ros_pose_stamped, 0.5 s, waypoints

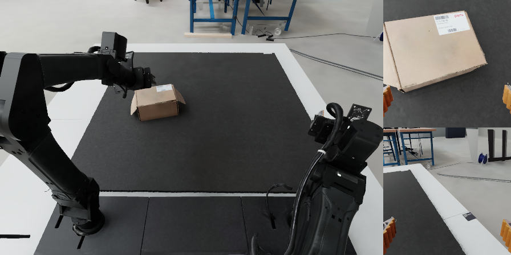R 212 -403 233, 88 -46 -10, -46 -89 0, 90. L 423 192 207, 67 -24 -70, -9 -97 24, 90. Camera -207 0 635, 70 2 -72, 1 -100 -1
right_pose: {position: {x: 0.2123, y: -0.4029, z: 0.2329}, orientation: {x: 0.720, y: -0.173, z: 0.652, w: 0.160}}
right_gripper: {position: 0.0904}
left_pose: {position: {x: 0.4233, y: 0.1918, z: 0.2075}, orientation: {x: 0.922, y: 0.004, z: 0.364, w: 0.131}}
left_gripper: {position: 0.0898}

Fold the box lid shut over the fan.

right_pose: {position: {x: 0.2122, y: -0.4028, z: 0.2331}, orientation: {x: 0.720, y: -0.173, z: 0.652, w: 0.160}}
left_pose: {position: {x: 0.4158, y: 0.1964, z: 0.2070}, orientation: {x: 0.926, y: -0.001, z: 0.354, w: 0.130}}
left_gripper: {position: 0.0902}
